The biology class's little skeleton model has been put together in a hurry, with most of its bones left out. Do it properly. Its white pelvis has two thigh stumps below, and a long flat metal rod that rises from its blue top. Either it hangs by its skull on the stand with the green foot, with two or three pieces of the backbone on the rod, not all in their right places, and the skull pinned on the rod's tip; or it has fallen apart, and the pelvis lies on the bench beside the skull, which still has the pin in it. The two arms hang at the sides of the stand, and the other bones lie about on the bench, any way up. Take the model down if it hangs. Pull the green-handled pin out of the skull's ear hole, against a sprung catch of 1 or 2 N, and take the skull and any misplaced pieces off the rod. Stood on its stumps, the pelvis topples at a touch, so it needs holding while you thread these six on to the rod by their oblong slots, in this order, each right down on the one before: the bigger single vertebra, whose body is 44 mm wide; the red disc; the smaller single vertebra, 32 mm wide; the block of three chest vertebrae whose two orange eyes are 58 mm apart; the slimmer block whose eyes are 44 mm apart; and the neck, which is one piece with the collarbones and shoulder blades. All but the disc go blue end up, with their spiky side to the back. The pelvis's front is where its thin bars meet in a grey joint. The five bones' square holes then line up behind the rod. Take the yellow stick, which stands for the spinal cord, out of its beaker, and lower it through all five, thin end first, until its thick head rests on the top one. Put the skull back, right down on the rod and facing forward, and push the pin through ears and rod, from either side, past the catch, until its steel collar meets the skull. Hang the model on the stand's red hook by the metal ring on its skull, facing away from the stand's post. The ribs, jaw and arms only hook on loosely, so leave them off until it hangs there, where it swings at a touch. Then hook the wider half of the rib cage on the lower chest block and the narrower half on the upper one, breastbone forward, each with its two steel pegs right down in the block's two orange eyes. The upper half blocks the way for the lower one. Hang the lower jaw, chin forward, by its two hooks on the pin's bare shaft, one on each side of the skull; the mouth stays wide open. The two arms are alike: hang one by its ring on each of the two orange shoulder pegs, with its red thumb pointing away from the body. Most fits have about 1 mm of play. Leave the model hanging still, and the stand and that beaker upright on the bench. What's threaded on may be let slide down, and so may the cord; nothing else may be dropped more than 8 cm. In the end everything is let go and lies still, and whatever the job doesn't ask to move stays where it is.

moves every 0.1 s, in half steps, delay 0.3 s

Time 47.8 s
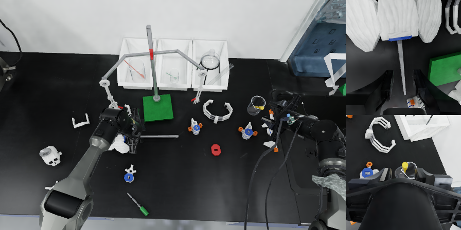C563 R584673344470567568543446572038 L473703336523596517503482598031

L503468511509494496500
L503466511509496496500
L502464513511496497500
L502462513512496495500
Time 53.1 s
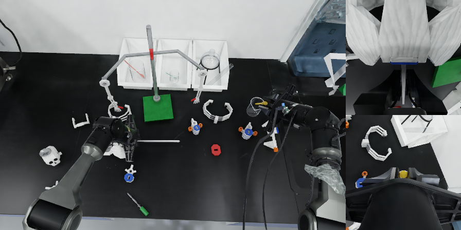C563 R579667350469568566543448574012 L471702329524595518499481598005

R461444488504492488490 L501468469504506500496
R479458493505496494490 L504482484
R494474499505500498490 L504496493
R508480502505504498490 L505504494
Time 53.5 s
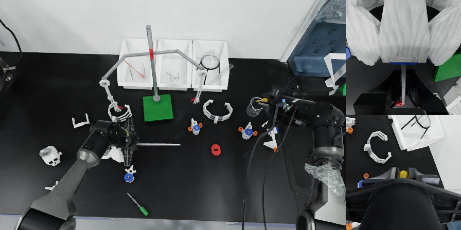C563 R575660349469570564539447576012 L470696324524595519501480598005

R510480503507504499490 L505504494
R509480505507502499490 L505502496
R507482504507502499490 L505502498
R507486504505502498490 L504500500
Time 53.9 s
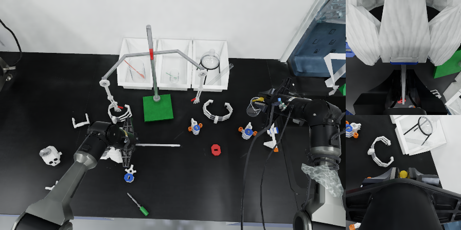C563 R572658348469571563537448577012 L470695323524595520501479598005

R504490505
R503494504
hold
hold
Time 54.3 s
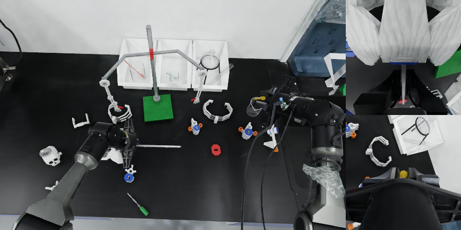C563 R573657348469570565537446576012 L471695322525595520502479598005

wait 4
R500504500
R500504500
R500504500
R470510493497494492490 L484486496504508505496
R442516485495486484490 L468474492509516509496
R426518481492482480490 L459466492512520511496
R411518476492478476490 L451466494511522513496
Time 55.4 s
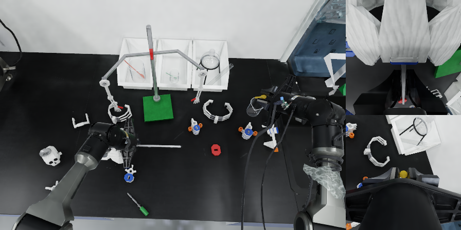C563 R573656349470569566537445575012 L471695322525595520503479598005

R411518471492478473490 L444472495511522513496
R425520472491480475490 L448478495509520514496
R426524468492480473490 L446480496510522515496
R424528464491478470490 L445478498511524517496
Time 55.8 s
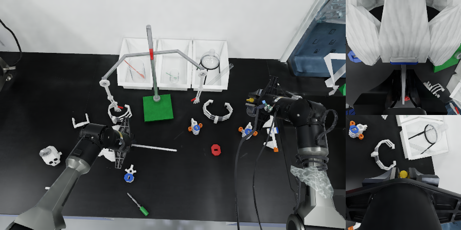C563 R562658347472574561524443579012 L466689321523594524515472595005

R438526467492482473490 L449482498510522515496
R439526466493480471490 L446482499510522515496
R432528462492478469490 L444480500511524517496
R446524465493482471490 L450484501508520515496
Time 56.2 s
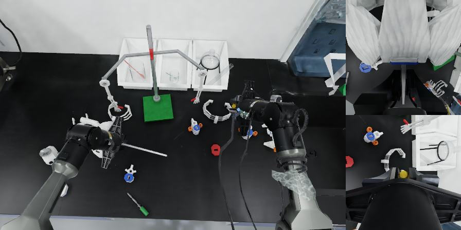C563 R550661343475579556508444582012 L460685320521594528527467591005

R446526465495480470490 L447482502509522516496
R439528461495478466490 L443482501511524517496
R454524467498482470490 L450486501510520515496
R453526469499480468490 L447484502509522516496
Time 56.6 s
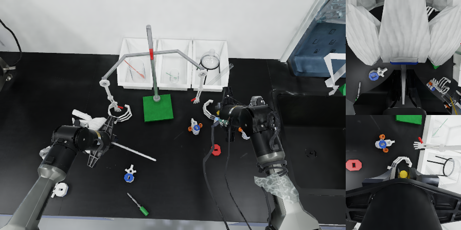C563 R539664339480583552491445583012 L453680320519593532541463584005

R444528464498478465490 L442480503511524517496
R460522472501482469490 L451486503509520516496
R459526471502480467490 L449484503509522516496
R449532469502476462490 L443482501511524517496
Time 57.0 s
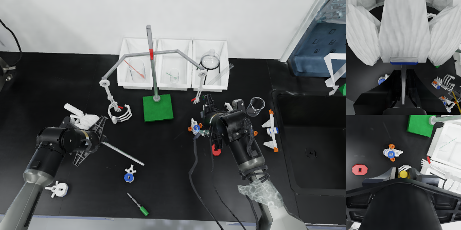C563 R527668333485586549472449581012 L444676320516592536555462574005

R463528476502482467490 L452488504510520515496
R459530479504480466490 L451484503510522515496
R450538474504476462490 L445482505512524515496
R465534481504482466490 L456486506509520514496
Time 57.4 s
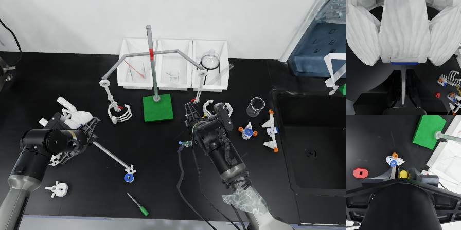C563 R518670329490586549458451577012 L438672319515591539566462565005

R460534481507480465490 L456484506510522512496
R449536480508476463490 L452480506511522513496
R465530486509480466490 L460482508510520512496
R458530485511480465490 L456480506511520513496
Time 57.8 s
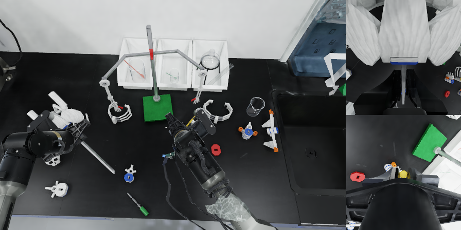C563 R507673324495586551441456568012 L429668318512589543577464552005

R452528484514478465490 L453478507513522514496
R460524486512480468490 L461478509512522511496
R456524486515480467490 L459478510512522511496
R448522484518476466490 L454476510514522512496
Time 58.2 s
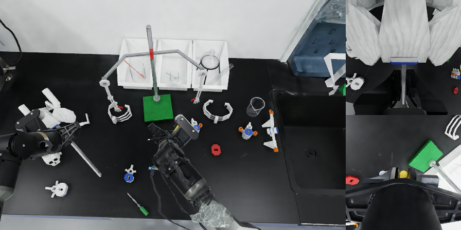C563 R497677321499584554428461558012 L422664318512588546586468540005

R456514488519480469490 L460476511514520512496
R451512486520478470490 L463474510515518510496
R449512485520478470490 L465474511515516510496
R453510486522478471490 L468478513513514509496
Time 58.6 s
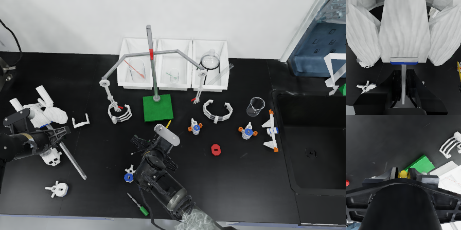C563 R486683316501581558417468546012 L415661317512586549592472527005

R450510483522478471490 L473480513511512508496
R448508479524478472490 L475480514511512506496
R449506480524478472490 L477482513511510506496
R447506477526478473490 L485486515508506502496
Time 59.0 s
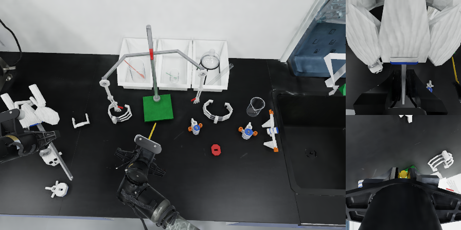C563 R475687312500577563409473532012 L410658316511584553596477516005

R448506475527478474490 L492490516507502499496
R448506475527478474490 L495494518506500497496
R447506472526478476490 L495496518505498496496
R448506470528478476490 L495496518505498496496
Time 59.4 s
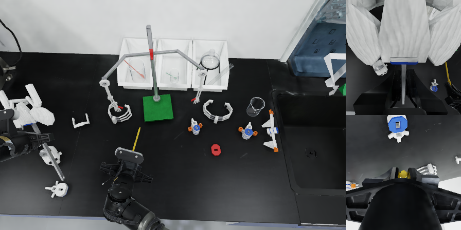C563 R464691306497573569404480517012 L407656315511583554598481510005

R448504470530478477490 L496496516505498496496
R470494484525486482490 L497498514
R473496483525488484490 L496502512
R471500482525488484490 L497504510
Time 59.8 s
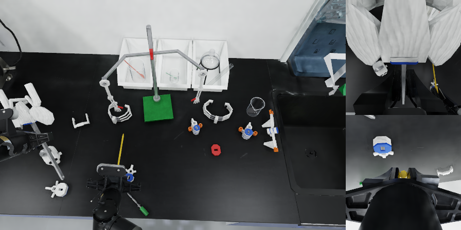C563 R453697299492568573401487501012 L407655316512583555598480509005

R467502481527486483490 L498504508
R480494487524492485490 L497502505
R491496495522496489490
R500496504519500490490
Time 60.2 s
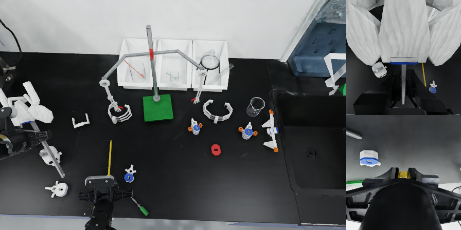C563 R445702294487564576401493490012 L407655317513582556597479509005

R503496508518500491490
R507490508518502491490
R511486510517502493490
R512486511517504493490
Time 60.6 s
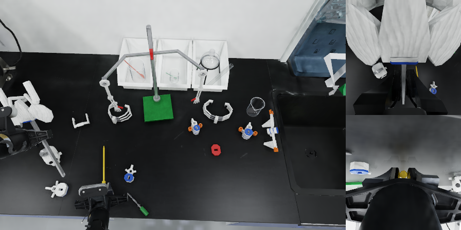C563 R441707291485562577401496484012 L406655317513582556597479509005

R516490513517504493490
R516494513515504492490
R517496511515504490490
R519500512515504490490
